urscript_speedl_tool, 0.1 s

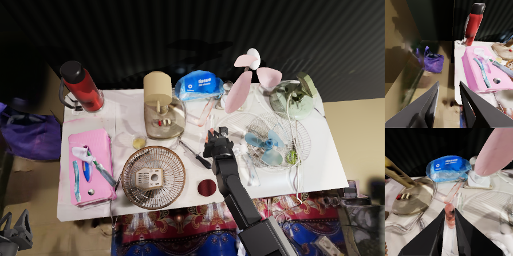R 140 872 317, -16 46 87, 99 11 12, 18. L -435 780 23, -15 47 87, 98 -1 18, 41. Camera 967, 7 93 36, 100 -8 0

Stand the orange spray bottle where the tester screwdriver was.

speedl(in_tool([0.009, -0.010, -0.001, 0.00, 0.00, 0.00]), a=5) # right
rq_move(224) # right
speedl(in_tool([0.000, 0.000, 0.000, 0.00, 0.00, 0.00]), a=5) # left
rq_move(148) # left
